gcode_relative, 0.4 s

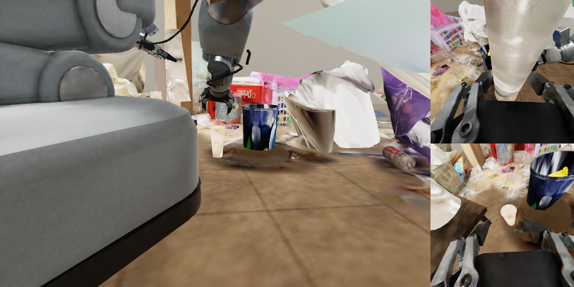R 363 -75 185, 64 44 -64, 44 -88 -16, 76. L 330 73 354, 44 -76 -47, -84 -54 9, 68. Camera -476 -579 323, 83 50 -25, 52 -85 0

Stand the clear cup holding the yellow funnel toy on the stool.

T1 G91 G1 X10.5 Y5.2 Z-10.3 A-3.5 B0.0 C1.2 S75.5
T2 G91 G1 X-38.2 Y24.1 Z-12.5 A1.6 B-0.7 C-5.0 S64.4
